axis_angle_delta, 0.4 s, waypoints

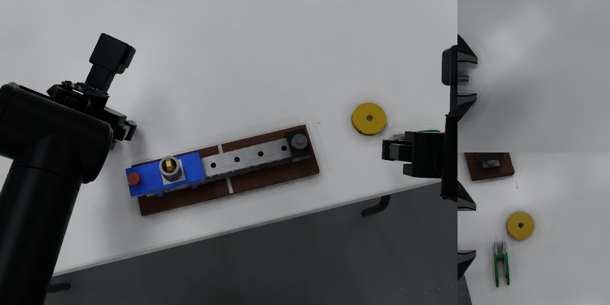R 367 -219 127, 35 0 -94, -19 -98 -7, 47. L 525 199 20, 28 -21 -94, -60 -80 0, 36. Camera 212 70 825, 27 -5 -96, -19 -98 0

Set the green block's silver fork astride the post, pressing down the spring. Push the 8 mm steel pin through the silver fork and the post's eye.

right position: 1.4 -3.2 -2.3; rotation: 0.32 0.28 -0.91 33.7; gripper: 4.8
left position: -1.2 0.8 3.7; rotation: -0.61 -0.79 -0.01 3.5; gripper: 3.8
